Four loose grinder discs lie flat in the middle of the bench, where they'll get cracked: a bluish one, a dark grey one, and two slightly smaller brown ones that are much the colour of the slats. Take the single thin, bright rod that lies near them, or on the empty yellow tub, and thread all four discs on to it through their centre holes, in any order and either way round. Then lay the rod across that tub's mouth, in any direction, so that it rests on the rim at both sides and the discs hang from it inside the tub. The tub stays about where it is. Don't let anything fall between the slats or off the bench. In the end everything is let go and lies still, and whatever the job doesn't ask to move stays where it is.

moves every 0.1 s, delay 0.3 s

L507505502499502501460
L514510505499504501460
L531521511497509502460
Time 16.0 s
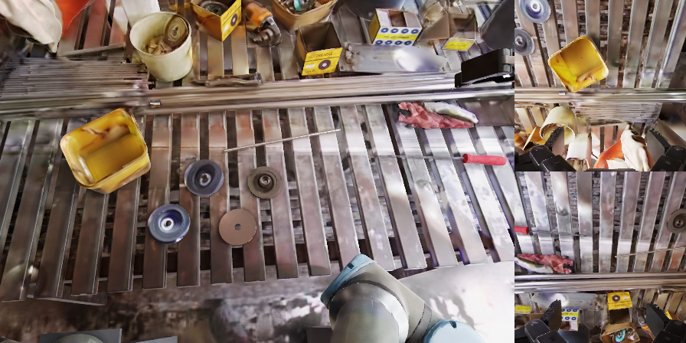C565 R585595331494589545400497493088 L393588321499586551400503494088

L541529515496513503460
L552536518494516504471
L554538518494517505481
L556539519494517505491
L556539519495517505500
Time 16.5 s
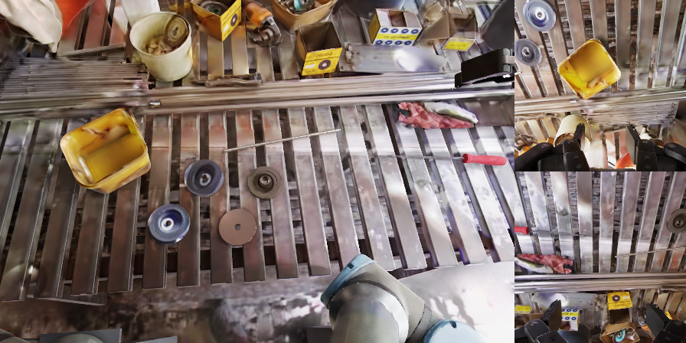C565 R585595331494589545400497493088 L407597325503589546400499509038

L555539520495517504500
L556539519494517504500
L556539519494517504500
L556539519494517505500
L556538519495517504500
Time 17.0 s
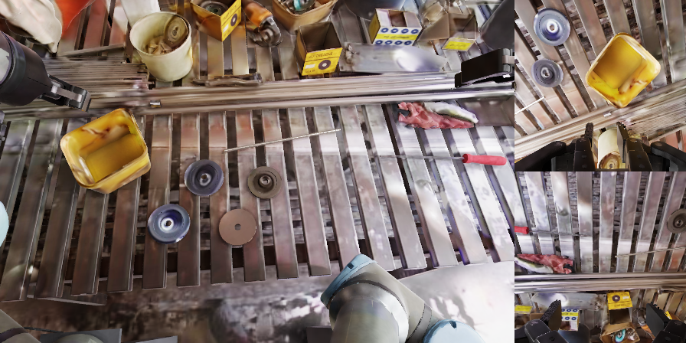C565 R585595331494589545400497493088 L432615334508593537407494536028

L556538519494517505500
L556538519494517504500
L557538520494517505500
L556539519495517504500
L556538519495517504500
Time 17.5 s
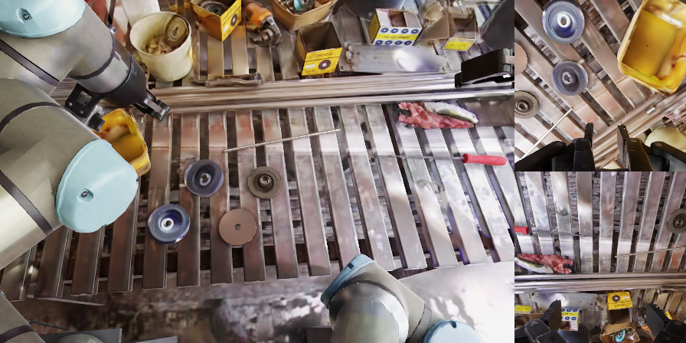C565 R585595331494589545400497493088 L458633342509596526421491560028

L556538519495517504500
L556538519494517504500
L556539519494517505500
L556539519494517505500
L556539518494518505500
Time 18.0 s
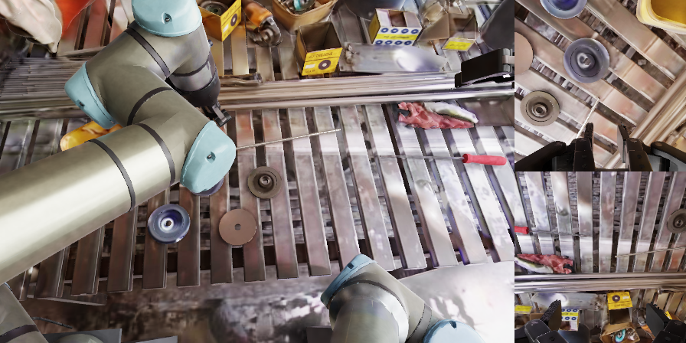C565 R585595331494589545400497493088 L484650351508599515440492580028

L555539518494517504500
L554540518494517504500
L553540518495516504500
L542540514496513504500
L532540510497510503500
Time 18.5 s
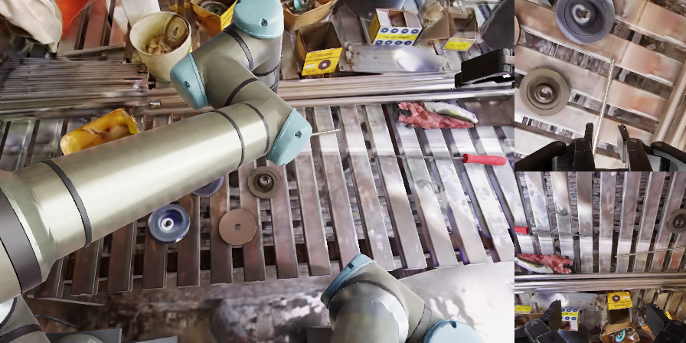C565 R585595331494589545400497493088 L509668359503600505464497593028

L517540505498505501500
L509538502
L501529500
L499521499
L499511499
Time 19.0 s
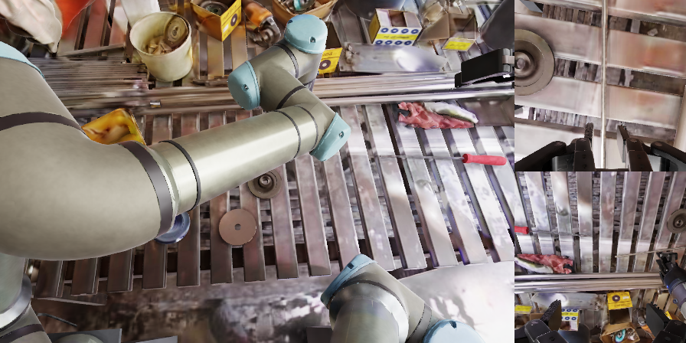C565 R585595331494589545400497493088 L523686363500600500478500598028

L500505500
L500502500
hold
hold
hold
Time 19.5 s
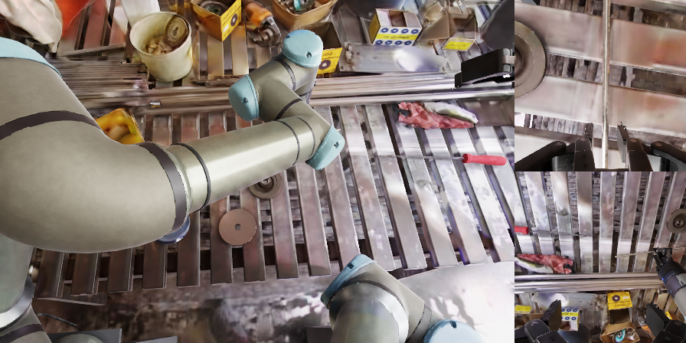C565 R585595331494589545400497493088 L523691363500600500478500598028

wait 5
L499501500
L499502500
L498502499
L499502499
L498502499
L499501500
L499502500
L500501500
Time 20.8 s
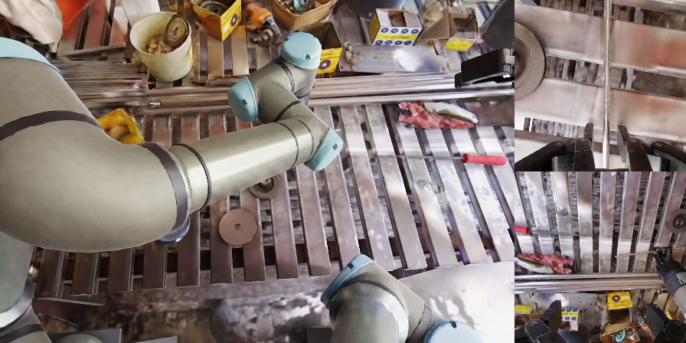C565 R585595331494589545400497493088 L522692363500600500478500598028

L500502500
L500503500
L500502500
hold
L500501500
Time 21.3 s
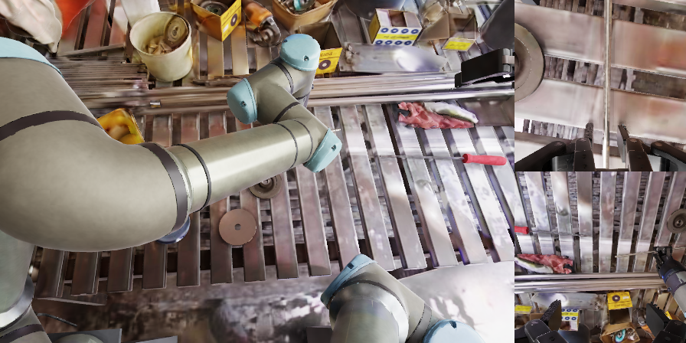C565 R585595331494589545400497493088 L522693363500600500478500598028

hold
L500502500
L500502500
L500503500
L500500500
hold
L500499500
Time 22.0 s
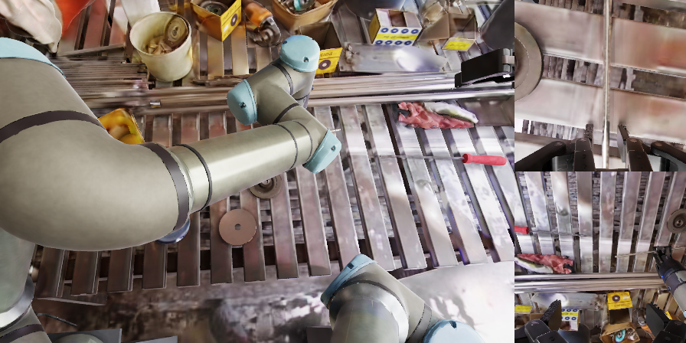C565 R585595331494589545400497493088 L522693363501600500478500598028

hold
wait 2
L500499500
L500499500500500500472
L500499500500500500472
L500499500500500500473
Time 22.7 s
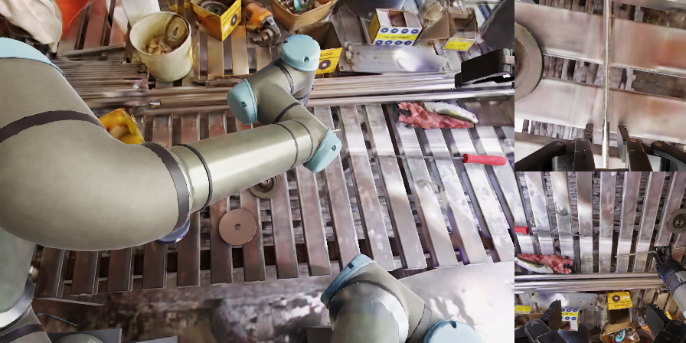C565 R585595331494589545400497493088 L522693363500600500478500598028

L500499500500500500488
L500499500500500500493
L500499500500500500493
L500499500500500500493
hold
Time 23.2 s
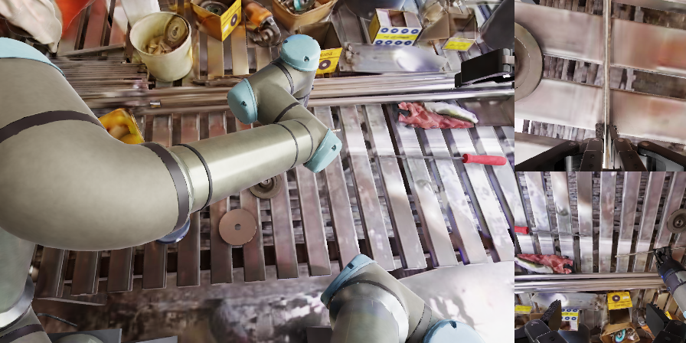C565 R585595331494589545400497493088 L522693363500600500478500598008

R494507498499502500500 L500494500
R488513497498504501500 L500490500
R475529492496510502500 L493479499
R466539490494513502500 L486473497
R457549487493516503500 L466468494
R456551487492516503500 L453469491
R455553486492518503500 L439468488
R454553486492518503500 L438469487
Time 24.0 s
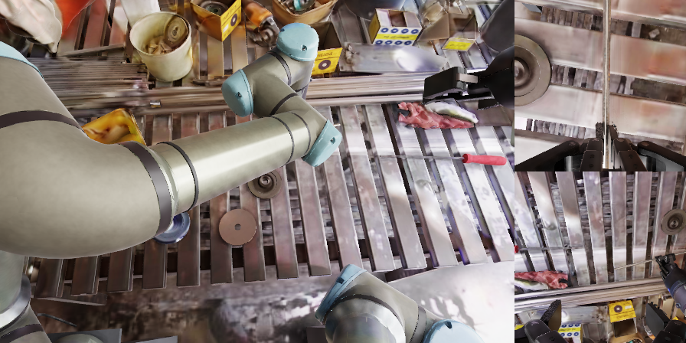C565 R574608328498592540401494509088 L517684362500600500478500598008

R454553486492518503500 L434470487
R454553486492517503500 L435471488
R454553486492517503500 L433477487
R454553486492517503500 L432483486
R454553486492517503500 L430491486
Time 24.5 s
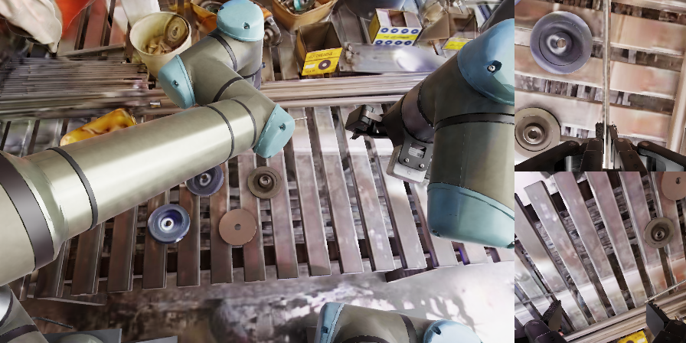C565 R552632322503596528407492537088 L488669357500600500478500598008

R454553485492517503500 L429494486
R454553485492517503500 L428497486
R454553485492518503500 L428497486
R454553486492518503500 L429498486
R454553485492518503500 L429498486
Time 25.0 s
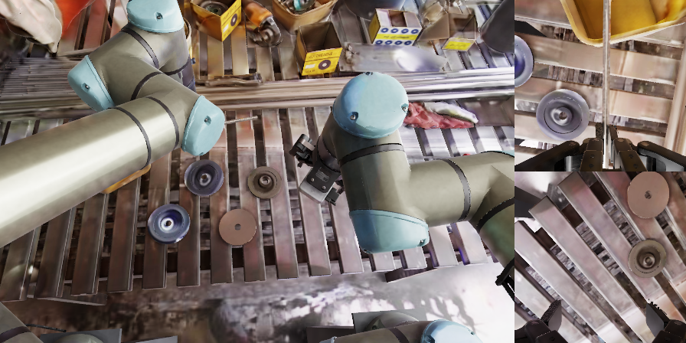C565 R531656315503599515421493562088 L456664351500600500478500598008

R456552486493516503500 L433500487
R457551486493514502500 L436502488
R464546488495510502500 L454509491
R469540490497506501500 L469513493
R479528494 L488515497
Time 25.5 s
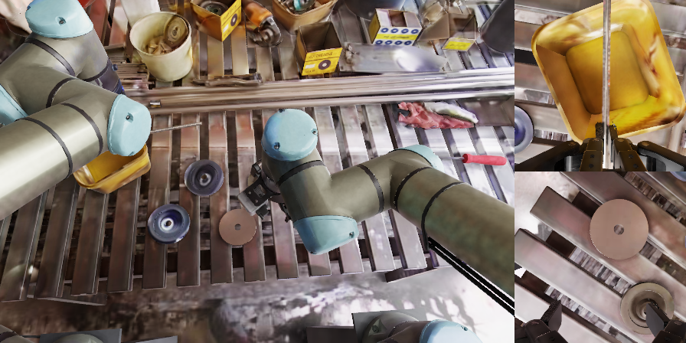C565 R510680310501600503441498581088 L424664346500600500478500598008

R486520495 L494514498
R494509499 L500509500
R497504500 L500505499
L500502500500500500527
L500502500500500500527
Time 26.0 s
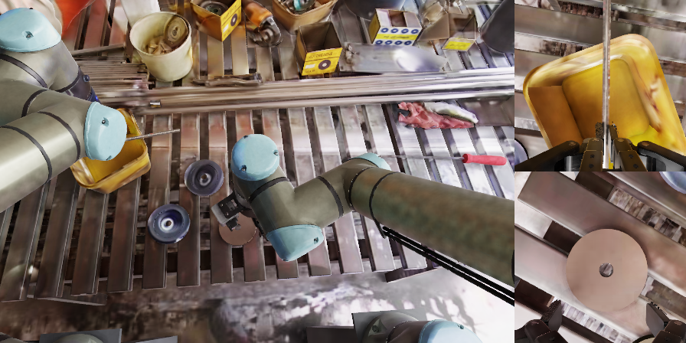C565 R501692307500600500445500584088 L416668345500600500478500598008

L496502499499500504527
L493502497498500508516
L485501496496500517500
L480501495495501524500
L480500496495501523500
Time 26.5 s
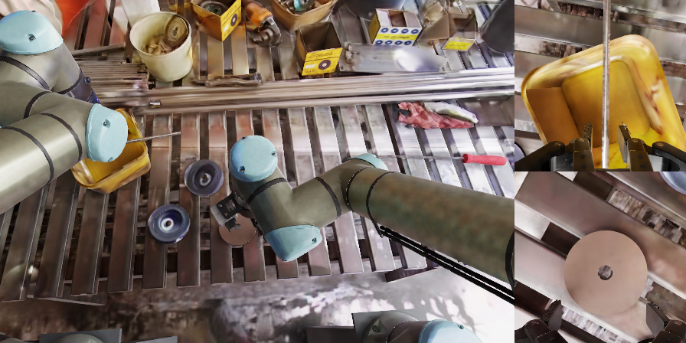C565 R501693307500600500445500584088 L415669344496600499478500598035

L485500496496500518500
L493500498498499508500
L498501500499500504500
hold
hold
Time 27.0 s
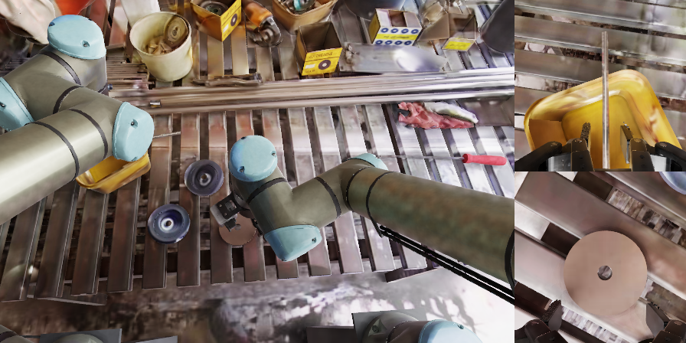C565 R501693307500600500445500584088 L408669342467594493478499598035

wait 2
R500501499
R500502499
R500503499
R501503499
R500502498
R500502498
R500503498
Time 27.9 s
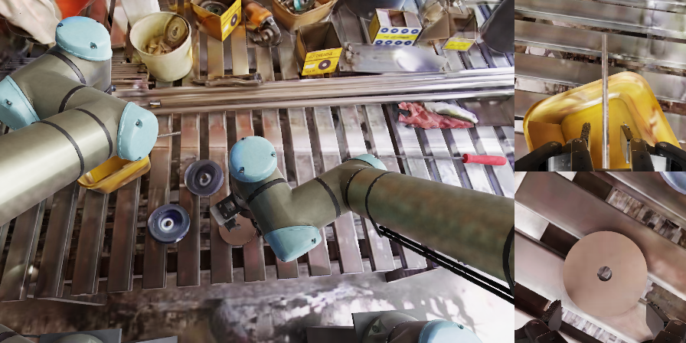C565 R500693307500600500445500584088 L408669343467594493479499598035

R501503499
R501503499
R500503499
R500503499
R500502499
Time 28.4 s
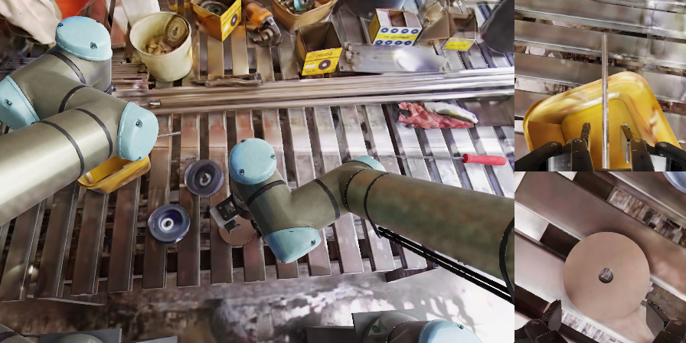C565 R500694307500600500445500584088 L408669343467594493479499598035

R501502500
R501502500
R501503499
R501503499
R501503499
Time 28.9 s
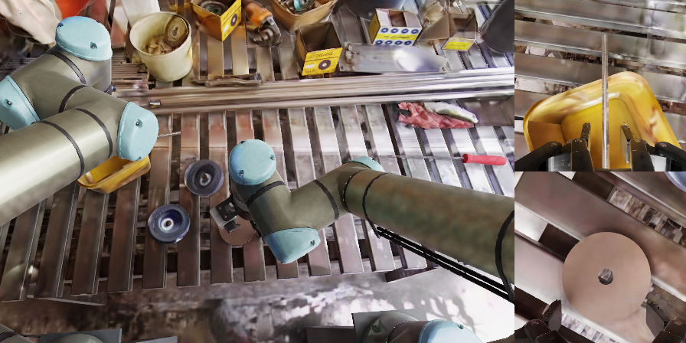C565 R500695307500600500445500584088 L408669343467594493479499598035

R501502500
R501502500
R501502500
R501502500
R501502499
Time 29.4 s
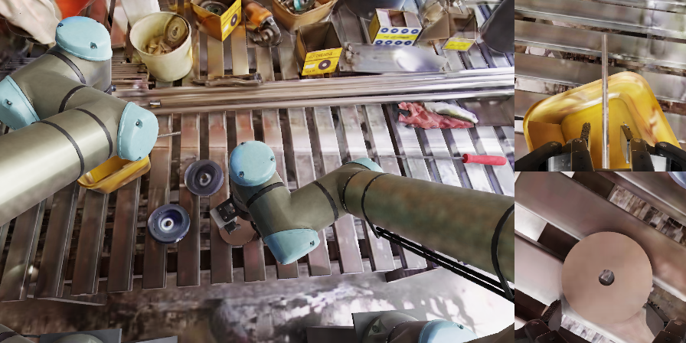C565 R500696306500600500445500584088 L408669343467594493479499598035

R501503499
R501503500
R501502500
R501502500
R501502500
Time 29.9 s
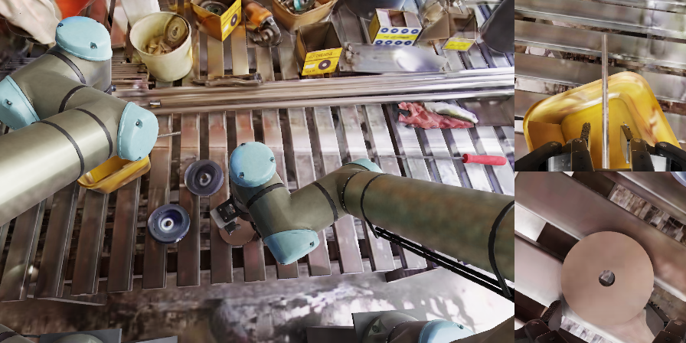C565 R500697306500600500445500584088 L408669343467594493479499598035

R501503500
R500500500
hold
hold
hold
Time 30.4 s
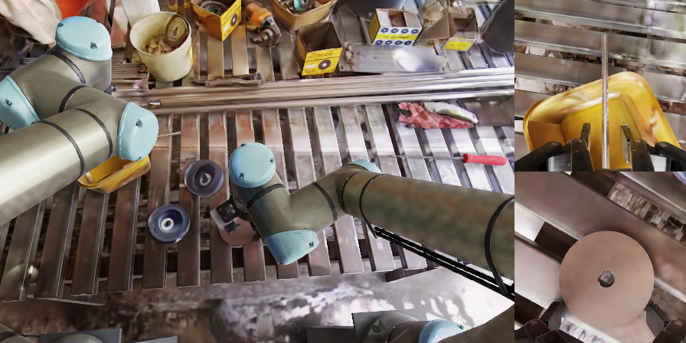C565 R500697307500600500445500584088 L408669343467594493479499598035

hold
R498501500 L498502499
R496500498 L497503499
R493500496 L495506498499499500500
R493499495 L495507499
R494499497 L496506499499499500466
R498500498 L499504499500499500466
R499500499500500500491 L499502499500499500467
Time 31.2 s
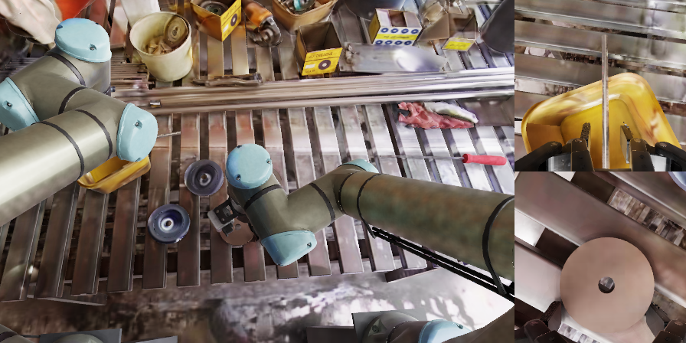C565 R498697305500600500445500584088 L406671342467594492478500598035

R500500500500500500491 L500502499500499500482
R500500500500500500492 L500501500500500500493
R500500500500500500495 L500501500500500500493
R500500500500500500495 L500500500500500500493
R500500500500500500495
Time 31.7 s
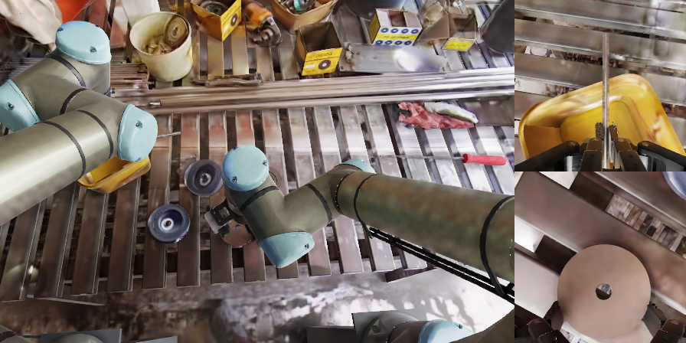C565 R497697305500600500445500584084 L406672342467594492477500597008

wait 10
L500496499
L500492499
R499496500 L504481498499498502493
R497491500 L509473498498497504493
R483485501 L521464495494492510493
R470483502 L530461492491489514493
R449488502 L537461491489486518493
R439494502 L537465490489487519493
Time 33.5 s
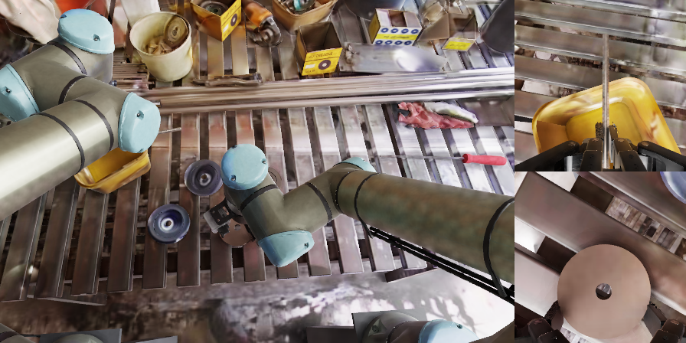C565 R496694305500600500445500584084 L409663341462592487473502596008

R431499502 L529475492492490515493
R432500502 L521482494494493511493
R442504501 L508492497497497505493
R452507501 L504497499
R473508501
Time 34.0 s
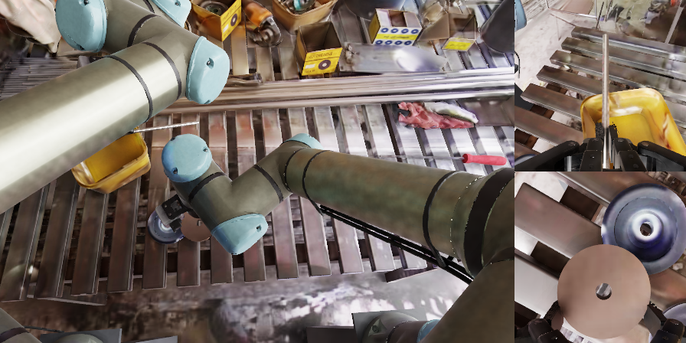C565 R469691307500600500445500584084 L423648337444576467455506589008

R485508501
R497504500
R498502500
hold
hold
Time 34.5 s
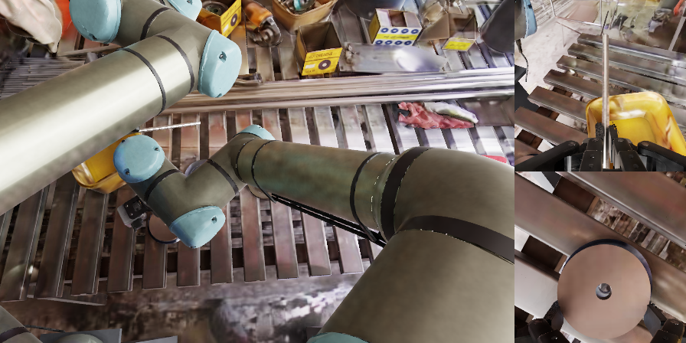C565 R456694307500600500445500584084 L424648337443575465454507589008

R498500501
R498500502
R498500502
hold
hold
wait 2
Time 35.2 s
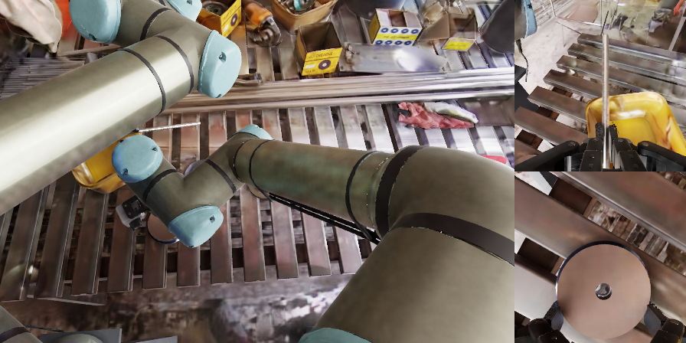C565 R455694308500600500445500584084 L424648337443575465454507589008

R500500500500500500514
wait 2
R501500500
R503497502
R506495504
R515489508
R522485511
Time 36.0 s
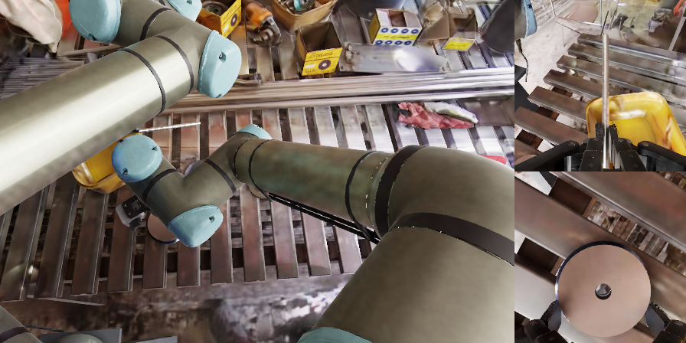C565 R455694308500600500445500584088 L424648337443575465454507589008

R538486519
R549490523
R560496528
R562497529
R564499531
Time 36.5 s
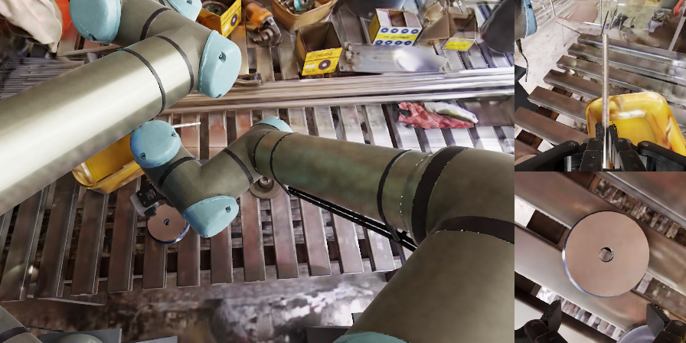C565 R468689314500600500445500584088 L424648337443575465454507589008

R564499530
R564500530
R563501529
R556506526
R548510522
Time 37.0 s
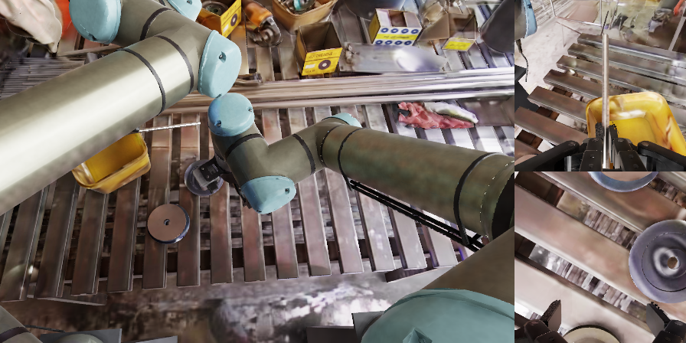C565 R497689327500600500445500584088 L424648337443575465454507589008

R532511515
R521511509
R508506503
R504503501
hold
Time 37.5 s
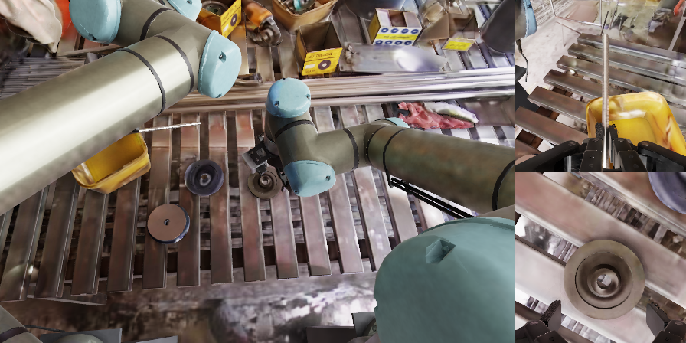C565 R517693336500600500445500584088 L424648337443575465454507589008

hold
R500503499
R500505499
R497508497
R494509495
R492507494
R493504494
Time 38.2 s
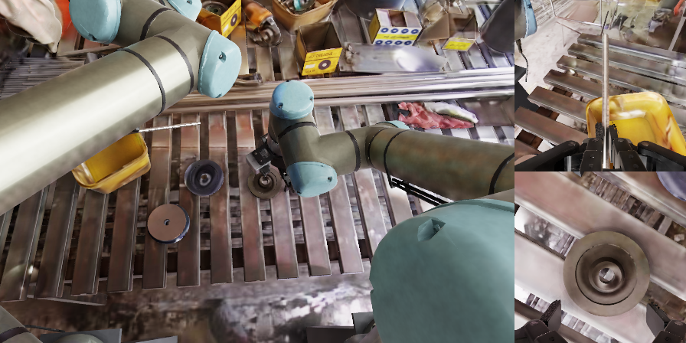C565 R517695336500600500445500584088 L424648337443575465454507589008

R496501497499500500491
R498500498499500500491
R499500500500500500492
R500497499
hold
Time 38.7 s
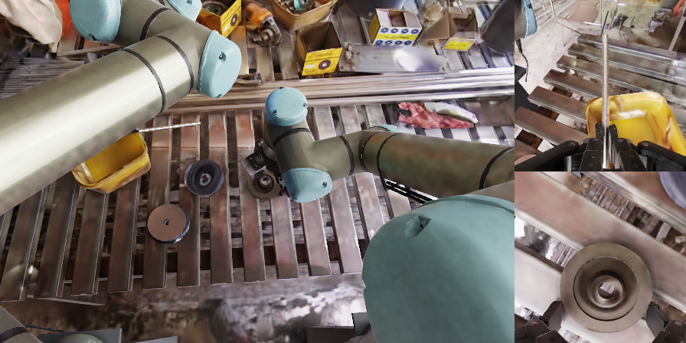C565 R515697334500600499445500584082 L424648337443575465454507589008

R500498498
hold
hold
R498495499
R497490499
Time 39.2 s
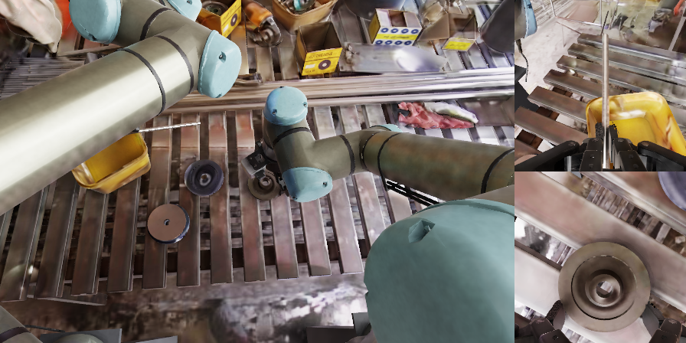C565 R515696334500600500445500584082 L424648337443575465454507589008

R486484494
R476481490
R457485481
R448490477
R439495472
R439497472
R437498471
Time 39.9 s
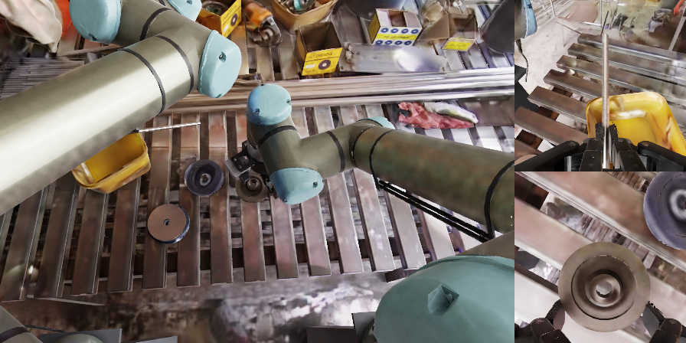C565 R501689328500600500445500584082 L424648337443575465454507589008

R437498471
R438499471
R439501471
R449505476
R459507480
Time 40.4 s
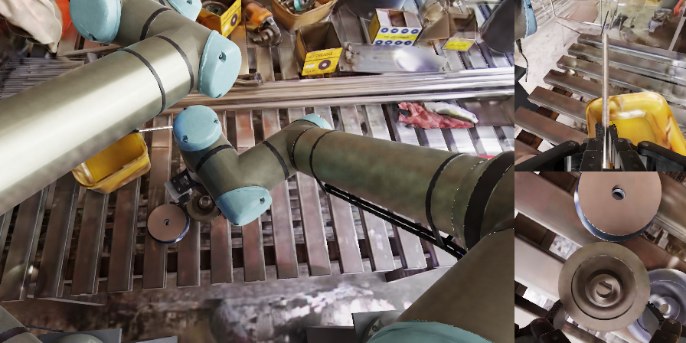C565 R473688316500600500445500584082 L424648337443575465454507589008

R477508489
R487507494
R496505499
R498502499
hold
